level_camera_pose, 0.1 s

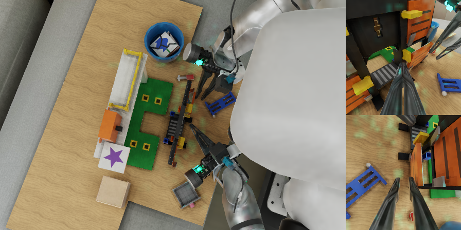R 66 887 214, -41 67 -63, -91 -35 22, 12. L 50 875 132, -58 9 81, 81 1 58, 0. Camera 955, 0 98 18, 100 0 0
R517722304459567437409465522012 L512719283442509581581501558000

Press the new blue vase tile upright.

R514721304459566438409465522012 L511719285442509581581500558000
